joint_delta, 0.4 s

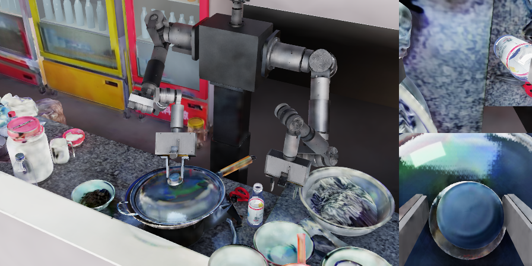R joints 151 -104 -120 -71 13 87 21, 599 38 293, 61 29 -73, 35 -93 -9, 47. L joints -124 -76 113 -114 -36 135 -41, 459 417 257, 2 -2 -100, 1 -100 2, 80. Camera 1718 737 1381, -73 -39 -56, -47 88 0

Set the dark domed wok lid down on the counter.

R509506489499511502511473
